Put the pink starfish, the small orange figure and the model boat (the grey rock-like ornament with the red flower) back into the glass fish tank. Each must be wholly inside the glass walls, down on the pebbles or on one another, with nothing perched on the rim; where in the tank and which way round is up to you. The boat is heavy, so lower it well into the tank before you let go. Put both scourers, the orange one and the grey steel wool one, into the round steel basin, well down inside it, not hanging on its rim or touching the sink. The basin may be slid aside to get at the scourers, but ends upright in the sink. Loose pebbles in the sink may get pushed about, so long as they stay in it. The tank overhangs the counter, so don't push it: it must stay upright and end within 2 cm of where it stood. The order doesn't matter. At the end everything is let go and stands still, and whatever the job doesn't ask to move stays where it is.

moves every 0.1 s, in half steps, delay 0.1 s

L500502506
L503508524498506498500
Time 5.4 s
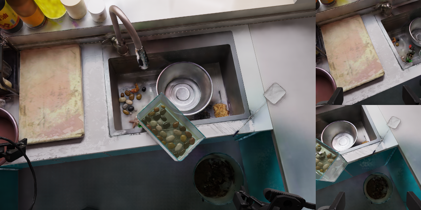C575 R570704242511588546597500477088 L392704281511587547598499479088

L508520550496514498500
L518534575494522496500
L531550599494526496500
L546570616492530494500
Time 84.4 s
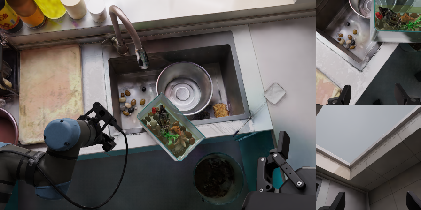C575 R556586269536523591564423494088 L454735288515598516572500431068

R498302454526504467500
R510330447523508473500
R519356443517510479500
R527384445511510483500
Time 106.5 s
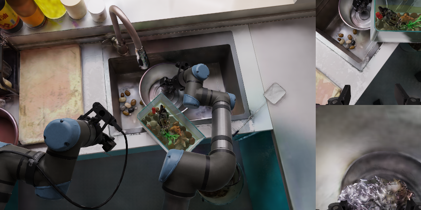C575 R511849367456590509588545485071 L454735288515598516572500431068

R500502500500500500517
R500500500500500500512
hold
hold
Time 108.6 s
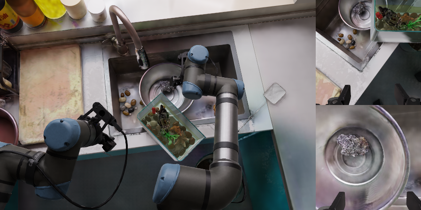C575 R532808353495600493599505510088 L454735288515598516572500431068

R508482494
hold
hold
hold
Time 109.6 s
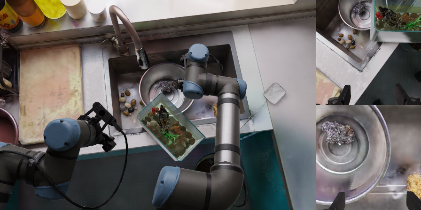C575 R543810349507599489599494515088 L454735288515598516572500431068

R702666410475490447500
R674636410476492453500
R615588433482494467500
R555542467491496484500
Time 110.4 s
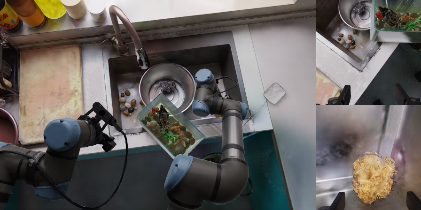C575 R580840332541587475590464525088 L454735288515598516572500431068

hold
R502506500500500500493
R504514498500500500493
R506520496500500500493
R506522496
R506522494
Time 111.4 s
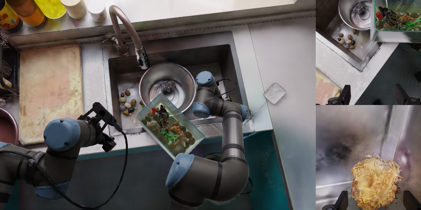C575 R582845331541588475590464525081 L454735288515598516572500431068

R504512496
R502512496
R502512496
R504512496
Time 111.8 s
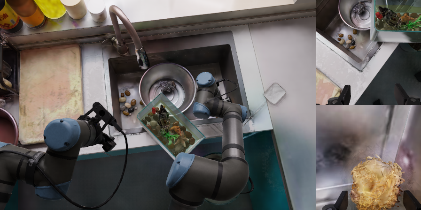C575 R583847331541588475590464525081 L454735288515598516572500431068

R504510496
R502510498
R502508498
R502510498
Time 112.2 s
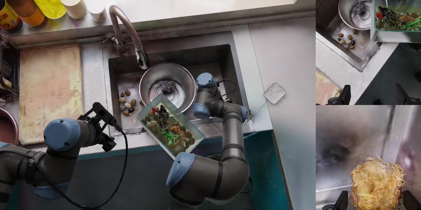C575 R583848330541588475590465525081 L454735288515598516572500431068

R502506498
R502508498
R502508498
R502508498
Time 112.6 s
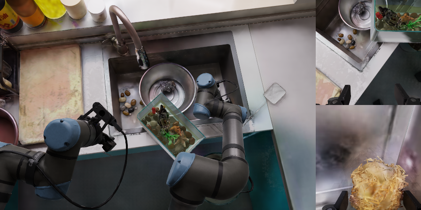C575 R583849330541588475590465525081 L454735288515598516572500431068

R502508498
R502508498
R502508498
R502506498
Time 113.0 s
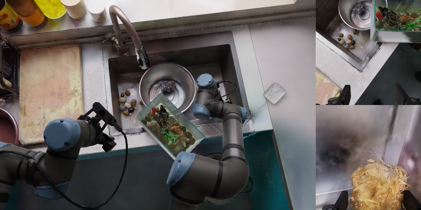C575 R583850330541588475590464525081 L454735288515598516572500431068

R502504498
R502504498
hold
hold
R500502498500502502460
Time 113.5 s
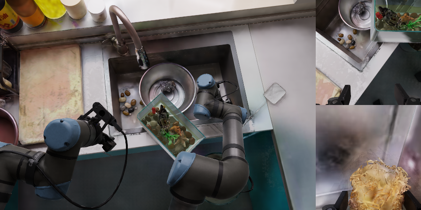C575 R584850330541588475590464525081 L454735288515598516572500431068

R500502498500502502460
R498502498500502500460
R498500500500500500460
R498500500500500500460
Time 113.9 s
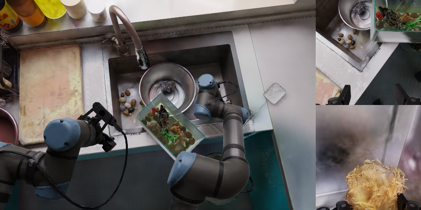C575 R584851330541588475590465524057 L454735288515598516572500431068

R498500502500498500460
R500498500500500500460
R500498500
hold
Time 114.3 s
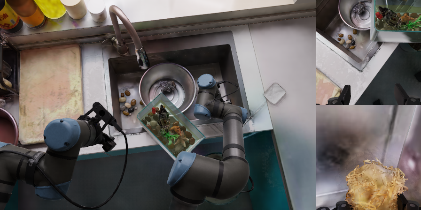C575 R584851330541588475590465524057 L454735288515598516572500431068

hold
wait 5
R488490507500500504490
R459464522505500514490
R418424542511502526490
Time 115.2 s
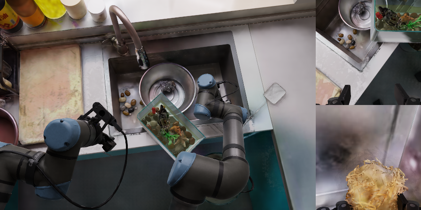C575 R582850330539588475591467524057 L454735288515598516572500431068

R378384554518502537490
R353356557520504545490
R340342552520502547490
R348344541516502545490
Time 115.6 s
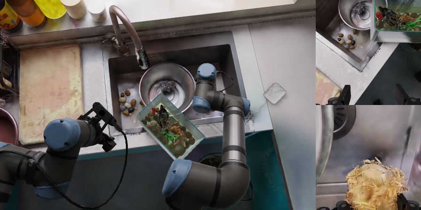C575 R557826340513598485598490519057 L454735288515598516572500431068

R371362528514502537490
R415406516509502524490
R460456506504500510490
R490490500
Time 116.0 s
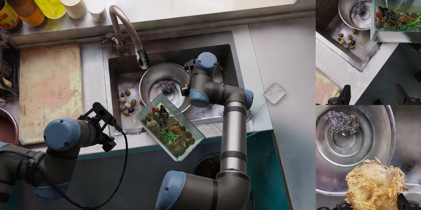C575 R539807344496600491598506518057 L454735288515598516572500431068

hold
hold
hold
R484524509500502506490
R447586521497504520490
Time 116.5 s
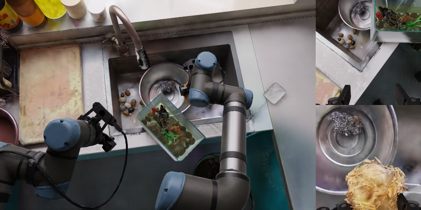C575 R539807344495599491598507519057 L454735288515598516572500431068

R401662533492508536490
R369706530488510547490
R371698520488510545490
R406642508491508530490
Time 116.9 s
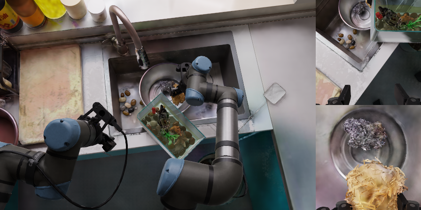C575 R519838349469594487594532512057 L454735288515598516572500431068

R454570502497504514490
R488520499
R498504498
hold
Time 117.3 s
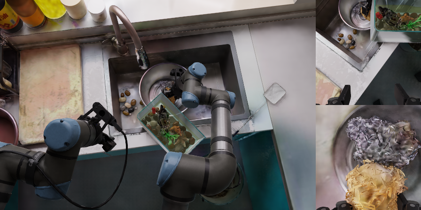C575 R513847349463592486592538510057 L454735288515598516572500431068

hold
R500500500500500500531
R500500500500500500531
R500500500500500500531
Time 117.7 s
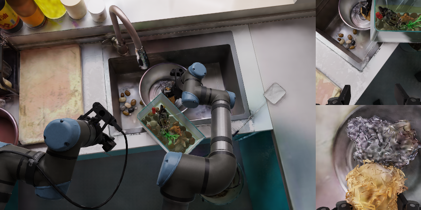C575 R513847349463592486592538510065 L454735288515598516572500431068

R500500500500500500524
R500500500500500500511
hold
hold
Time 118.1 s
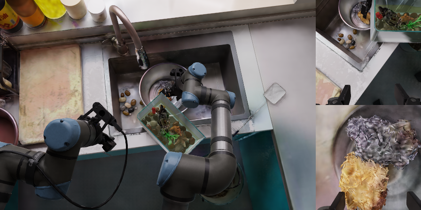C575 R513847349463592486592538510088 L454735288515598516572500431068

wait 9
R508482508
R531430527
R560360545
R583304552
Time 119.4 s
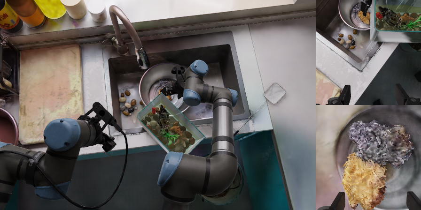C575 R516840352463592486592538510088 L454735288515598516572500431068

R586286540
R575304522
R552364508
R524436501
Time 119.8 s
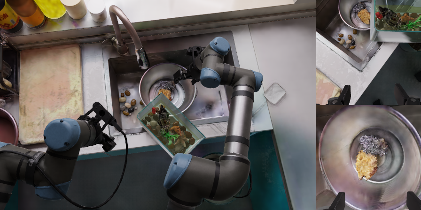C575 R531802358463592486592538510088 L454735288515598516572500431068

R508484500
hold
hold
hold
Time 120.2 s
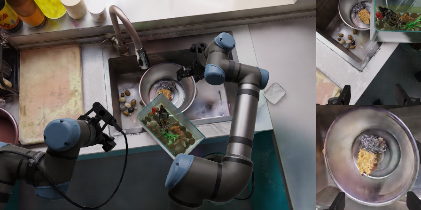C575 R532800358463592486592538510088 L454735288515598516572500431068

hold
hold
hold
hold
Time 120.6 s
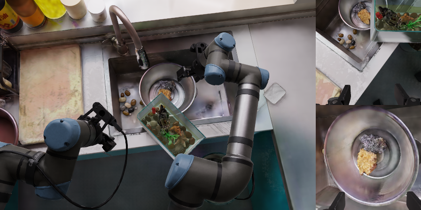C575 R532800358463592486592538510088 L454735288515598516572500431068

hold
hold
hold
hold
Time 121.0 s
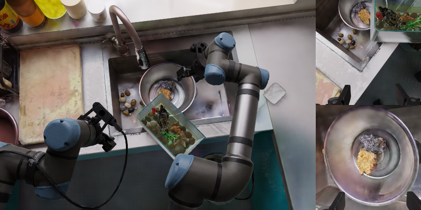C575 R532800358463592486592538510088 L454735288515598516572500431068

hold
hold
hold
hold
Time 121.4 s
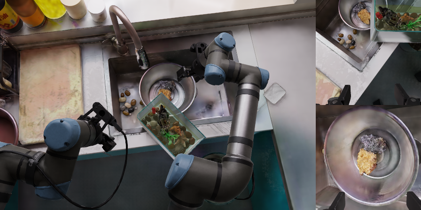C575 R532800358463592486592538510088 L454735288515598516572500431068

done
